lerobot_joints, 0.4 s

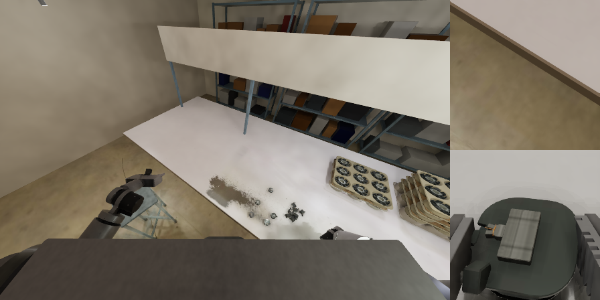R joints 109 -76 28 6 32 -69 -15, 25 -726 26, -64 -52 -56, -57 81 -9, 33. L joints -81 -89 110 -111 19 55 -23, 509 421 246, 76 -1 -66, -1 -100 1, 78. Torso joints 168. Base. Camera 80 -1 918, 69 0 -72, 0 -100 1
{"right_j1.pos": 108.8, "right_j2.pos": -76.4, "right_j3.pos": 28.4, "right_j4.pos": 6.1, "right_j5.pos": 31.9, "right_j6.pos": -69.1, "right_j7.pos": -14.9, "right_grip.pos": 42, "left_j1.pos": -80.6, "left_j2.pos": -88.6, "left_j3.pos": 110.2, "left_j4.pos": -111.0, "left_j5.pos": 19.1, "left_j6.pos": 55.4, "left_j7.pos": -22.9, "left_grip.pos": 100, "t1.pos": 168.2, "forward.pos": 0.0, "left.pos": 0.0, "turn_left.pos": 0.0}

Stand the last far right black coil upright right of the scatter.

{"right_j1.pos": 109.5, "right_j2.pos": -77.9, "right_j3.pos": 28.5, "right_j4.pos": 2.7, "right_j5.pos": 31.7, "right_j6.pos": -67.6, "right_j7.pos": -15.9, "right_grip.pos": 71, "left_j1.pos": -80.6, "left_j2.pos": -88.6, "left_j3.pos": 110.2, "left_j4.pos": -111.0, "left_j5.pos": 19.1, "left_j6.pos": 55.4, "left_j7.pos": -22.9, "left_grip.pos": 98, "t1.pos": 168.2, "forward.pos": 0.0, "left.pos": 0.0, "turn_left.pos": 0.0}
